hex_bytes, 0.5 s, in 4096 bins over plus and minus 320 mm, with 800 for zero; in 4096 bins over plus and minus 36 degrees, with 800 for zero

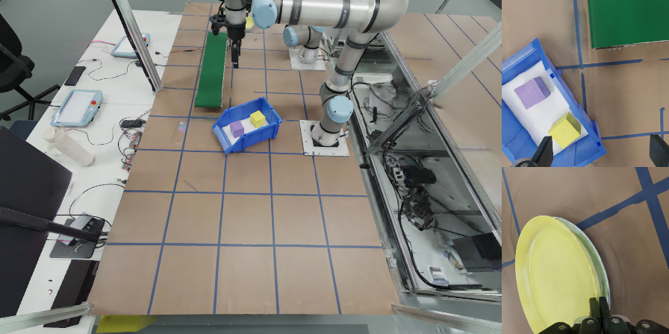R 1 871 1975, -22 77 -60, 26 64 72, 4. L -39 563 854, 1 100 1, 8 -1 100, 88. Camera 917, 4 88 48, 100 -4 0

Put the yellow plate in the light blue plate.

8027FB8068C3803806FF8800800800800800800000
